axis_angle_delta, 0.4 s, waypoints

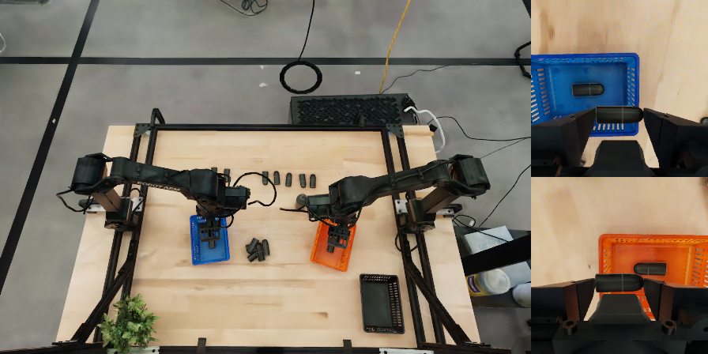R -22 -218 92, -3 -11 -99, -96 29 -1, 51. L -4 183 95, -1 13 -99, 99 13 1, 51. Camera -292 8 1031, 41 0 -91, 0 -100 0

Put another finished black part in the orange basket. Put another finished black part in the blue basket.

right position: -4.3 -0.3 -2.4; rotation: 0.96 0.05 0.27 1.8; gripper: 1.1
left position: -4.4 1.8 -2.6; rotation: 0.65 0.03 0.76 1.6; gripper: 1.0
